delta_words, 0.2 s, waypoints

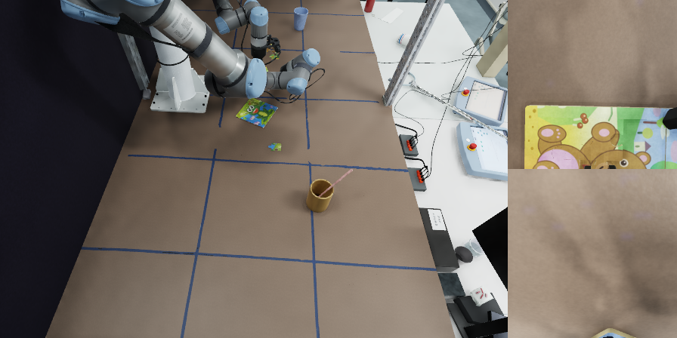R 91 985 1223, -50 75 43, -65 0 -76, 0. L 19 979 1277, 0 100 0, 24 0 -97, 19. Camera 1004, 0 82 57, 100 0 0

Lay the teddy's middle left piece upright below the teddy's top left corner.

R down 4 near 4 tipaway 0 open 1 L left 3 down 2 near 2 cw 1 open 1
